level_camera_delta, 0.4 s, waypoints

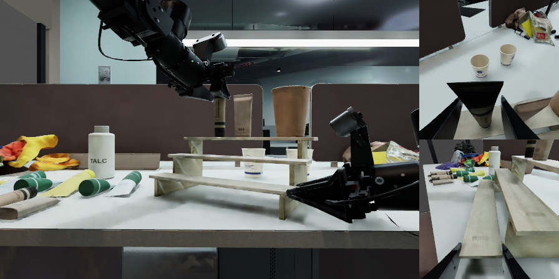R 136 77 353, -82 17 55, 56 1 83, 49. L 20 -95 554, 60 39 70, 76 1 -65, 44. Camera 116, 0 0 100, 100 0 0

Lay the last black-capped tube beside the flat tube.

R500500500500500500493 L504500506500499500493
